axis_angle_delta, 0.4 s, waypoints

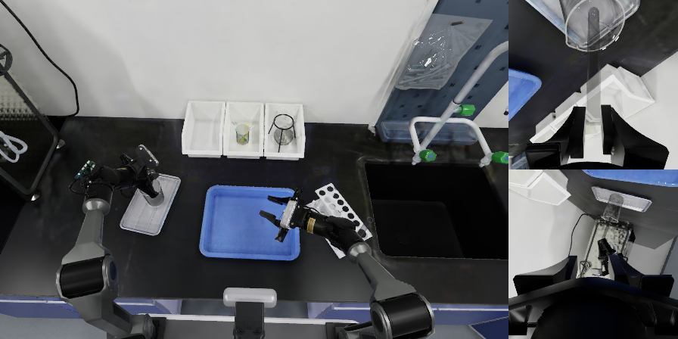R 319 -54 245, 45 85 -26, -88 37 -31, 36. L 444 317 211, 61 -26 -75, 67 68 31, 15. Camera -88 -5 1052, 55 0 -83, 2 -100 2

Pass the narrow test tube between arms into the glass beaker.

right position: 0.0 0.0 0.0; rotation: -0.72 0.20 0.67 0.2; gripper: 3.6
left position: 0.4 0.3 -4.5; rotation: -0.64 -0.41 -0.64 1.0; gripper: 0.0
